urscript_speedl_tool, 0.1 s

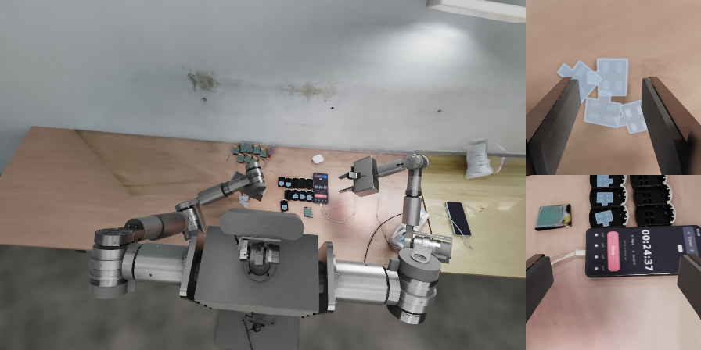R 361 1088 553, -64 77 7, 12 1 99, 62. L -62 1199 545, -12 99 6, 89 14 -43, 30. Camera 1236, 1 88 48, 100 -1 0

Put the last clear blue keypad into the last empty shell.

speedl(in_tool([0.000, 0.000, 0.000, 0.00, 0.00, 0.00]), a=5) # right
rq_move(60) # right
speedl(in_tool([0.000, 0.000, 0.000, 0.01, -0.04, -0.07]), a=5) # left
rq_move(162) # left
